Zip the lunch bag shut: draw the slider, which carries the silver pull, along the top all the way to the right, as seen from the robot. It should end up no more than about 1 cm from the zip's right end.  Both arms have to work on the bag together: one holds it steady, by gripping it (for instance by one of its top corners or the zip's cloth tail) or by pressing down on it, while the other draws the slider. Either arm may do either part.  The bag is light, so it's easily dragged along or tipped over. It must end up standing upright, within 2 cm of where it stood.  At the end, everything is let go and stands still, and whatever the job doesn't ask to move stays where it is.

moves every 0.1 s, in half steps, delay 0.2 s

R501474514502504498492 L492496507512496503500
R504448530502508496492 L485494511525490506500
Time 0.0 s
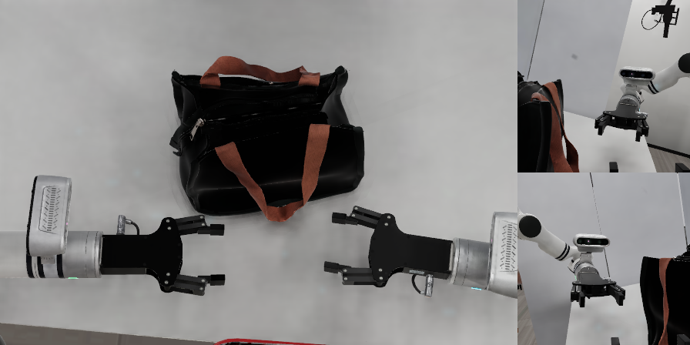C574 R524717288402512518519515597059e581674241 L491714284600510502504478402059e430673250

R500448524504508498495 L486494507522490504500
R500452526506508496490 L484494507522490504500
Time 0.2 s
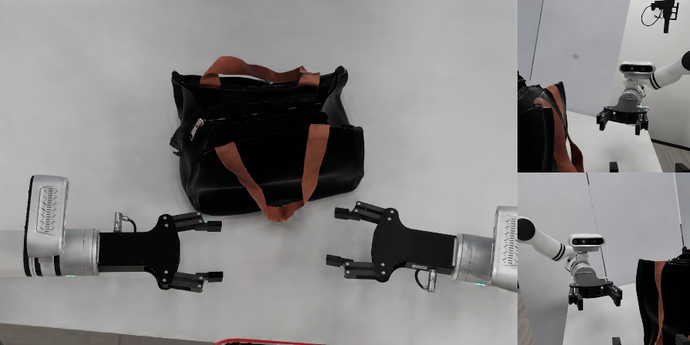C574 R525713291403514519521515596055e578675239 L489714286599512504506485401059e431674248

R503446536506510494491 L481490515531490508500
R500460526504508498494e501506480 L487492509520492505500
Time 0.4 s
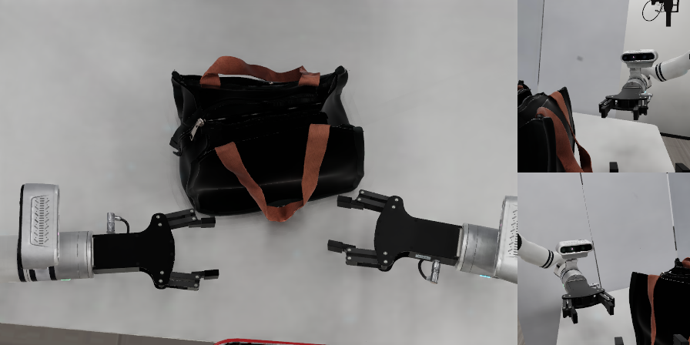C574 R525707294404515523525513596049e573677237 L487713287599514510511497401059e433675243

R500466526504506498490e509504479 L489492509521492507500e495506462
R513462539504512494491 L483492515531490510500e495506454
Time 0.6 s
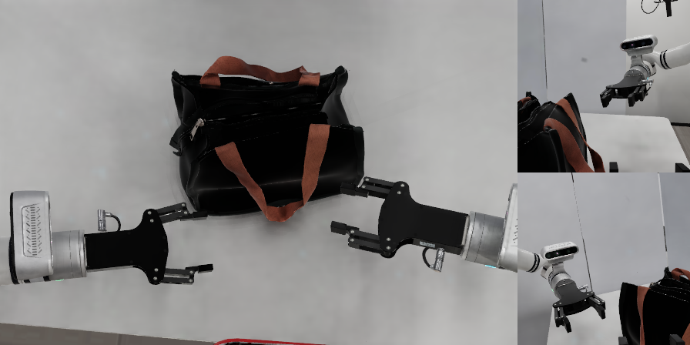C574 R525703297405516526528512595044e572677236 L486712288598515513513504401059e433676241

R509460545505514492487 L475492522535486512500
R503464544506512494491 L477492520533486514500
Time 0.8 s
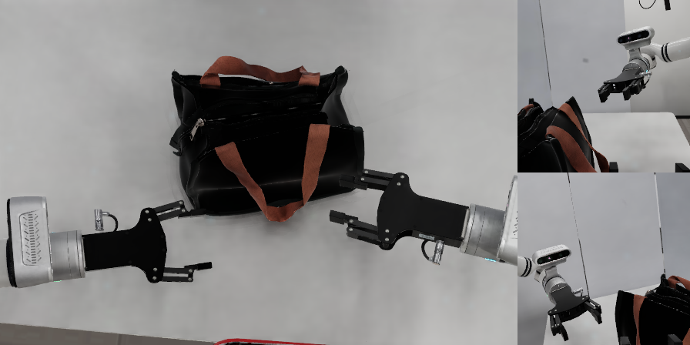C574 R526699301406518530532510594037e572678235 L484711290597517519516518403059e433677236

R503474544506512494486e511500491 L481490519533488516500
R505480546505512492490e517500489 L481492521531488516500e503502460
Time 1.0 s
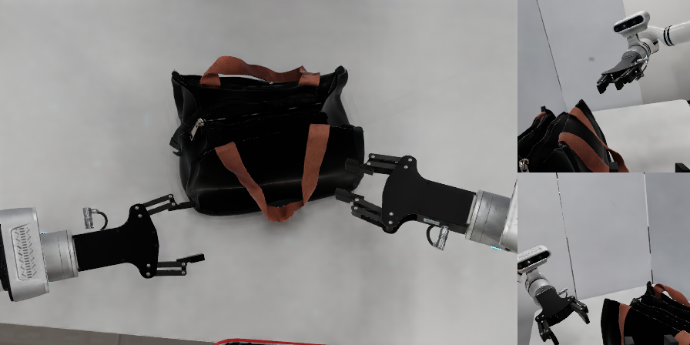C574 R527695305408520534536508593029e572678235 L482710292595519525519531407059e434677233

R510492527504508494494 L489496513519492509500e492498469
R508498524502508496490 L485496511517492509500
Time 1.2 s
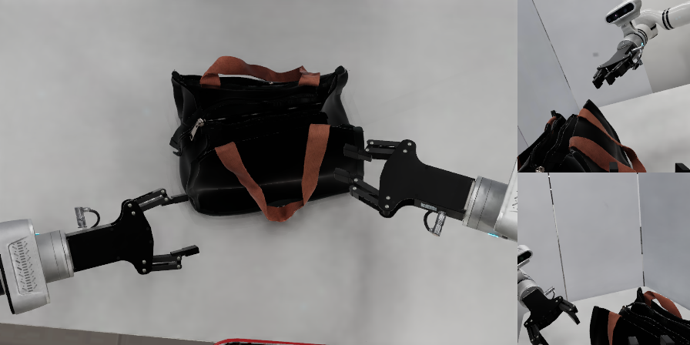C574 R526693309410521537539506592023e573678234 L481709294593521530519541411059e435678230

R506500528502508496491 L485494515521492513500
R504498528504508496494e519500491 L489494515519494513500
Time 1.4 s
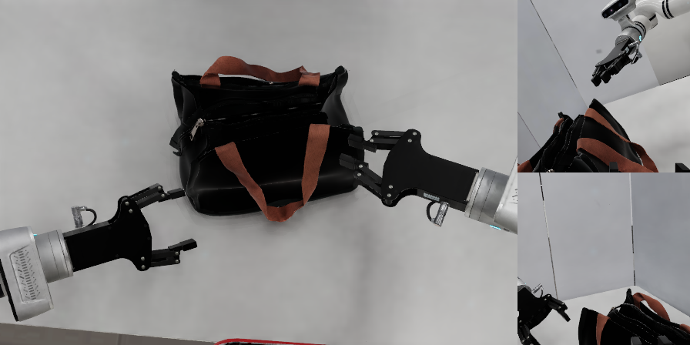C574 R527693312411522540542505591019e573678234 L479709295592522534520547414059e434678227

R502500524502506496494e525500486 L491496513515494511500e492496476
R509504519502506496495 L493498511513496507500e486496475
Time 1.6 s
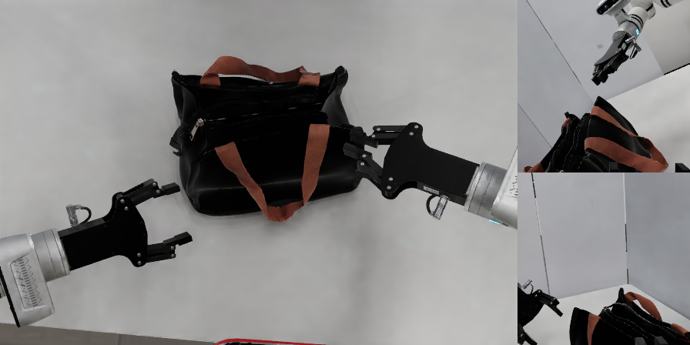C574 R527693314412523542544503590012e574678234 L478708296590523537520555419059e435678225

R507504516502504496500 L488500507508496505500
R503504512502504498500 L490498507506496506500
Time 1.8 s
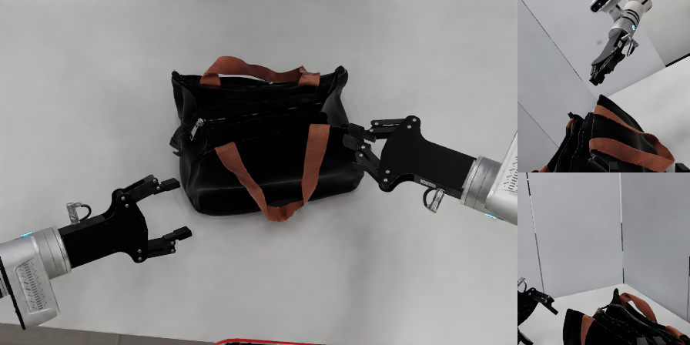C574 R528693316414524544546502589007e576678233 L478708298589524540519560422059e434678223

R503504512e521498488 L494498506508496505500
R501504512500504498500e529496488 L496500506508496505500e487494481
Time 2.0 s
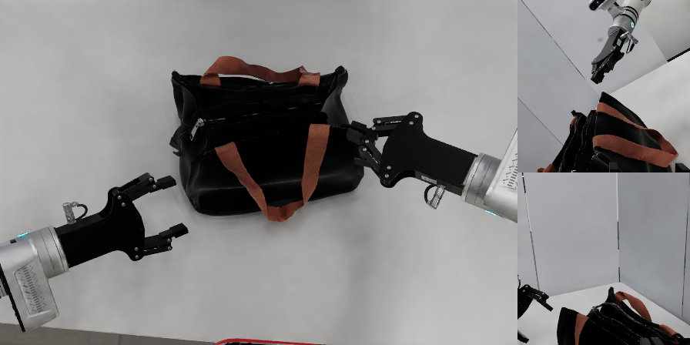C574 R528693318415525546547501588004e576678233 L477707298588525542518562424059e434677222

R511506513500506496500 L494500506508496505500e480492479
R507502510 L488500505504496506500
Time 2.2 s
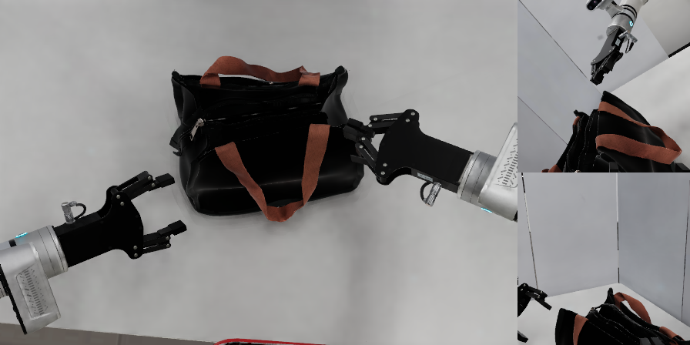C574 R527694319415525546548501588004e578678232 L477707299587525543518565426059e434677221

R502500504 L494500502
Re512498495
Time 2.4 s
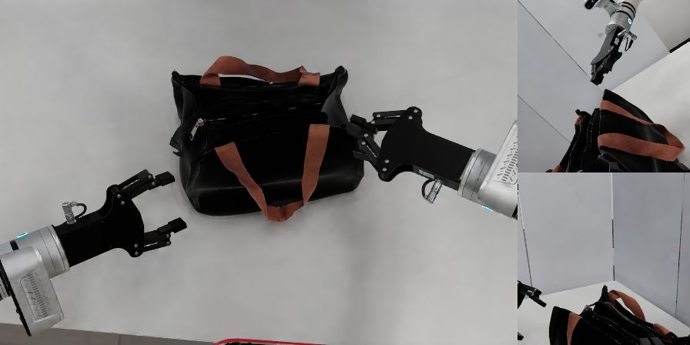C574 R528694320416526547549501587004e579677231 L476707300586525545517568428059e432677219

Re512498495
R506500502
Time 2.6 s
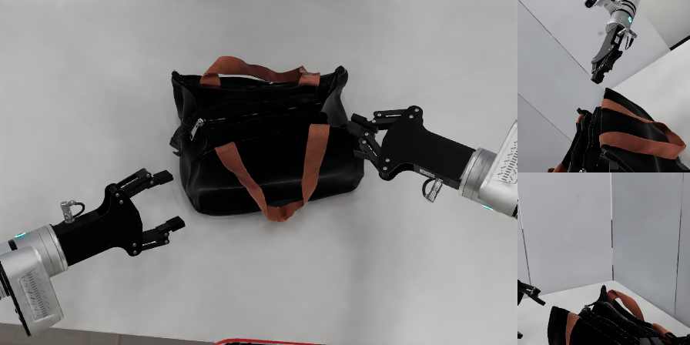C574 R528694320416526547549500587004e580677231 L476707300585526545517568429059e432676218

hold
hold
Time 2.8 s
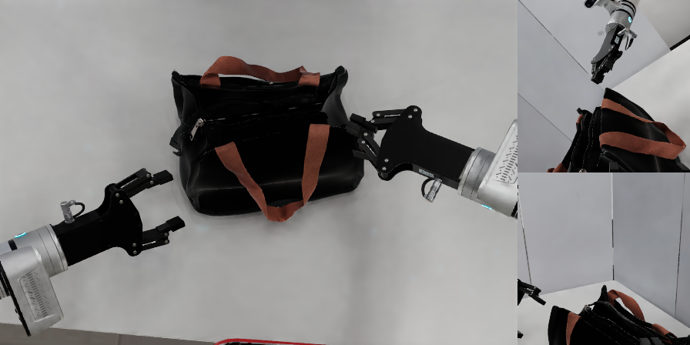C574 R528694320416526548549500587004e581677231 L476707300585526545517568429059e432676218

hold
hold
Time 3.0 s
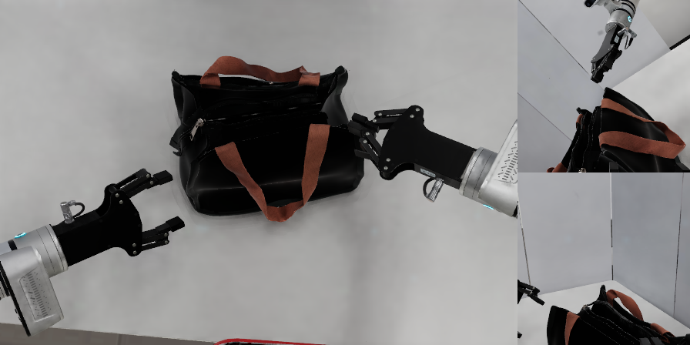C574 R529694320416526548550500587004e581677231 L476707300585526545517568428059e432676218

hold
hold
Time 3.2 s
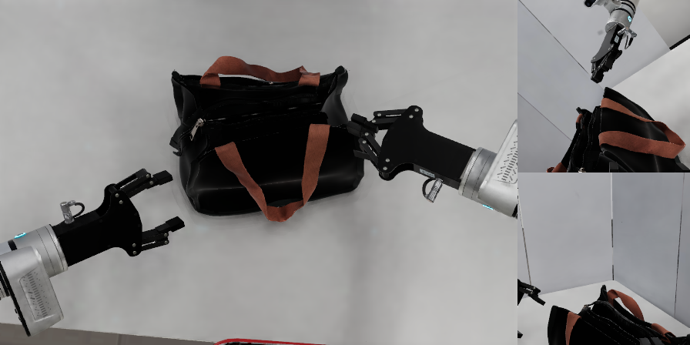C574 R528694320416526548549500587004e581677231 L476707300585526545517568428059e432676218

R485514509 L497498508511498507500
R469528518 L491496519521496517500
R471530514 L490496525525492518500
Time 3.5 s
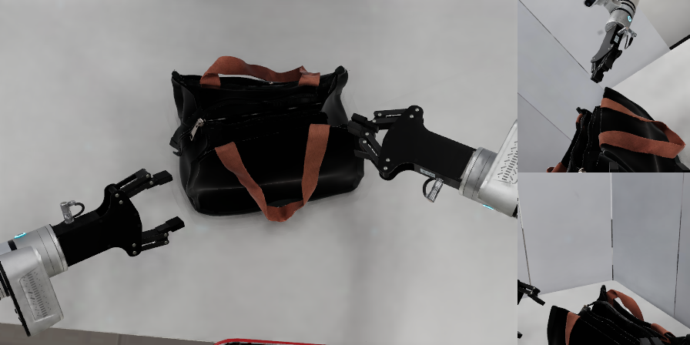C574 R528695321416526548550500587004e581677231 L476707300585526546516569430059e432676218

R483528509e512496505 L490496525525492518500e498494472
R492526505e522494500 L490496523523492520500e492490469
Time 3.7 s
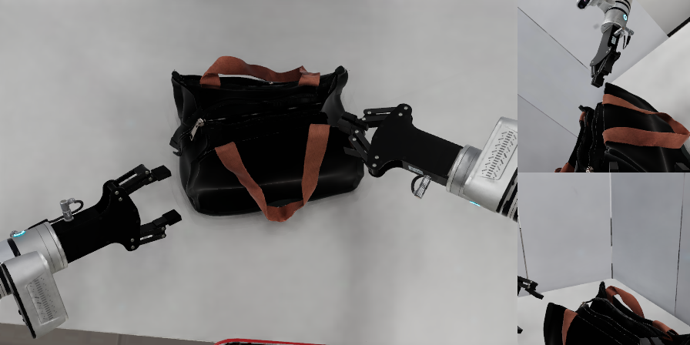C574 R525698322416526548550500587004e579677232 L475706302582528549512576436059e433676217

R508526501 L484494523524492522500
R508528499 L486494523522492523500
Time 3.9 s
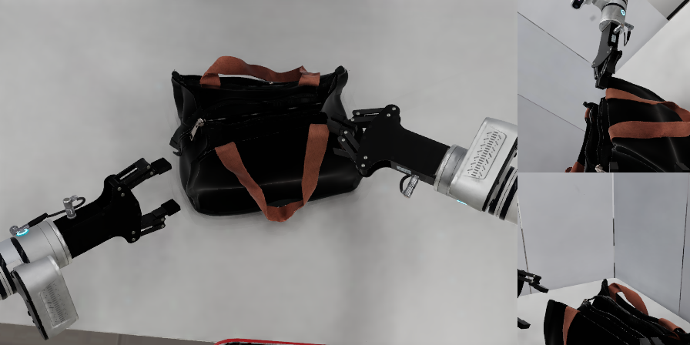C574 R523701323416526547549500587004e580677232 L474706305579529554508582444059e434676214

R508538499 L492496523520494521500
R506530500e516494503 L495498512513496511500e485490481
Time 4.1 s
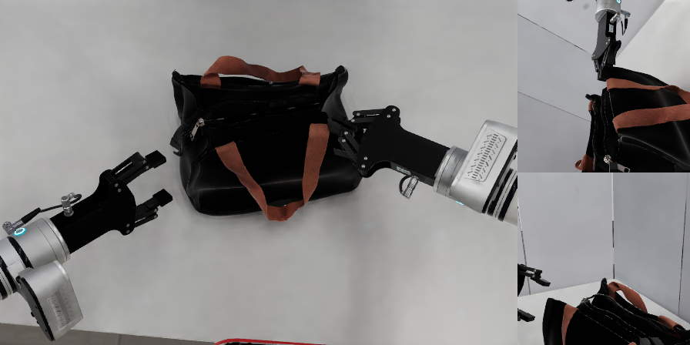C574 R523702323416525548549500587004e581677232 L472705307575531559502588452059e434676212

R506528500e520494501 L497498512511496511500e476488478
R510534497 L485498515513496517500
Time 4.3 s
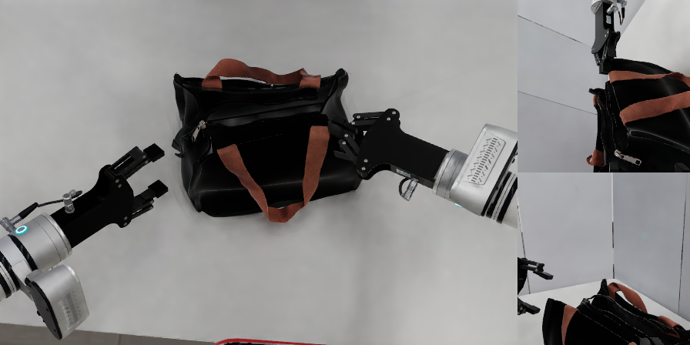C574 R523703323415524548549500587004e582677232 L472705309572531562497590457059e435675211

R510538495498500494500 L489496515513496515500
R510536495495500492500 L497498508507498508500
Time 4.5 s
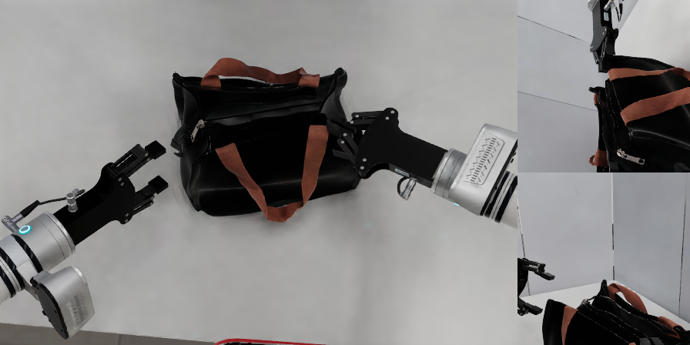C574 R523703323415523548549500587004e583676232 L471705311570532564493592461059e433674208

R510536495493500492500 L498500506507498508500e477488486
R510536495495500490500e518494499 L497498508509498511500e471484482
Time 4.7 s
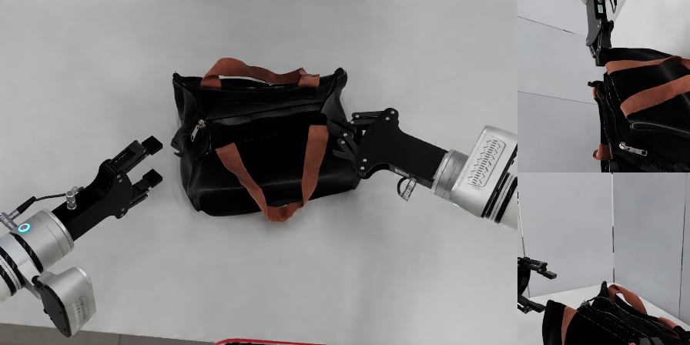C574 R523703323415521548549500587004e583676232 L470704312567533566489593465059e433674208

R510536495495500490500e522494498 L487498509509496511500
R512536495495500490500 L491498511509496511500
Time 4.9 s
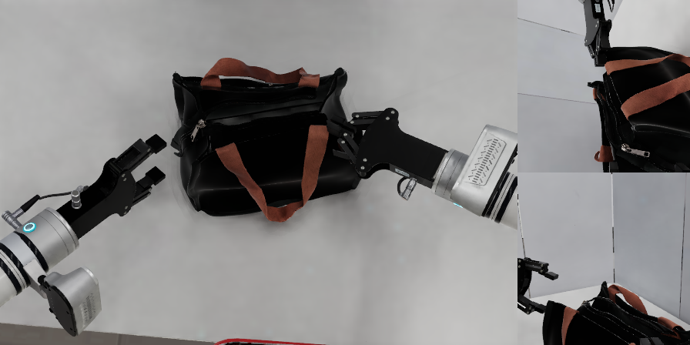C574 R523703323415521548549500587004e584676233 L471704313566533567486594467059e432673207

R512536495495500490500 L497500508507498508500
R510536495495500490500 L500498504e482492495
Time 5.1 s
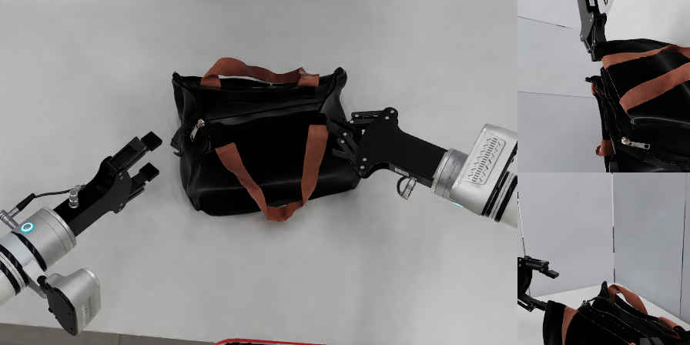C574 R523703323415521547549500587004e586675233 L469704314563534570482594471059e431672205

R510536495495500492500 Le478490496
R512536495495500492500 L496500500
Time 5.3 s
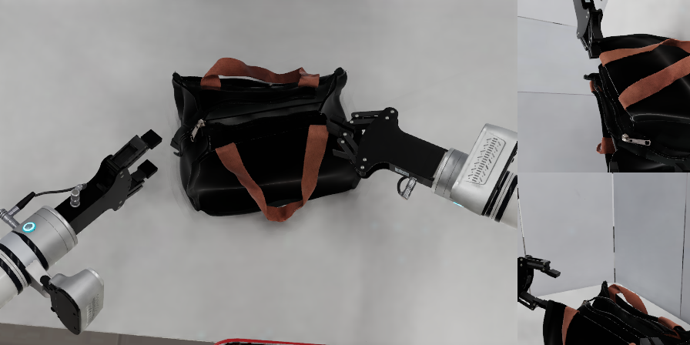C574 R523703323415521547549500587004e586675233 L470704314563534570481594472059e430672205

R512536495495502490500
R510536495495502490500
